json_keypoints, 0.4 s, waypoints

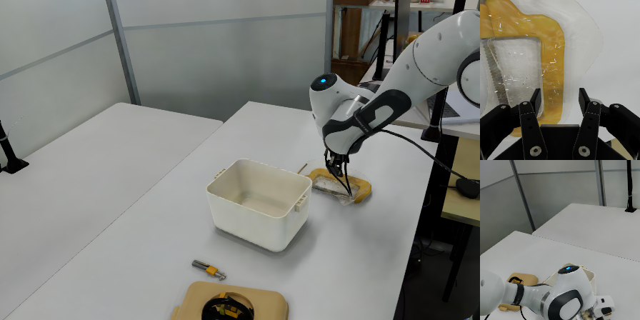R 482 -294 58, -7 -34 -94, 2 -94 34, 55. Camera 138 710 787, 49 -67 -55, -83 -55 -7
{"arm": {"points": [491.2, -253.9, 171.1, 481.5, -258.7, 45.8, 482.9, -329.7, 71.1]}}

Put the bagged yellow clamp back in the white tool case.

{"arm": {"points": [491.7, -254.6, 133.7, 483.7, -260.0, 8.3, 486.1, -330.7, 33.8]}}
